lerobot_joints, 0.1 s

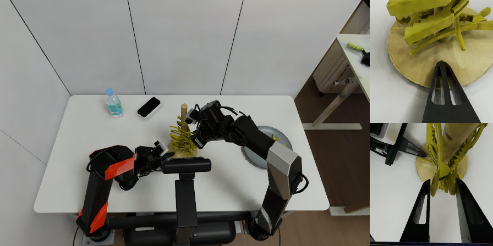R joints 47 99 -99 48 4 -10, 274 -51 204, 35 52 -78, 83 -56 -1, 23. L joints -43 118 -18 -82 -12 8, 285 37 15, 54 -76 -37, -82 -57 -2, 0. Camera -151 5 953, 54 -2 -84, -1 -100 2
{"right_j1.pos": 47.0, "right_j2.pos": 99.2, "right_j3.pos": -99.5, "right_j4.pos": 48.2, "right_j5.pos": 3.8, "right_j6.pos": -10.0, "right_grip.pos": 24, "left_j1.pos": -43.4, "left_j2.pos": 117.9, "left_j3.pos": -17.8, "left_j4.pos": -82.0, "left_j5.pos": -11.8, "left_j6.pos": 7.9, "left_grip.pos": 0}

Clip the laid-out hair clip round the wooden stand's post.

{"right_j1.pos": 47.0, "right_j2.pos": 99.1, "right_j3.pos": -99.1, "right_j4.pos": 48.0, "right_j5.pos": 4.2, "right_j6.pos": -10.3, "right_grip.pos": 52, "left_j1.pos": -43.3, "left_j2.pos": 119.0, "left_j3.pos": -17.1, "left_j4.pos": -79.7, "left_j5.pos": -11.7, "left_j6.pos": 8.0, "left_grip.pos": 0}
